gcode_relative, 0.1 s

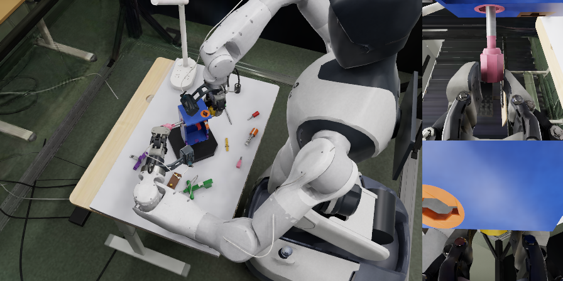R 369 10 231, 1 1 -100, 70 -71 0, 40. L 506 151 225, 23 -97 1, -1 -2 -100, 25. Camera 110 743 1244, 19 -51 -84, -94 -35 0

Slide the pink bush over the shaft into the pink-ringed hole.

T1 G91 G1 X0.0 Y0.0 Z0.0 A0.0 B0.0 C0.0 S35.6
T2 G91 G1 X-2.7 Y-2.7 Z0.3 A0.0 B0.0 C0.0 S21.0
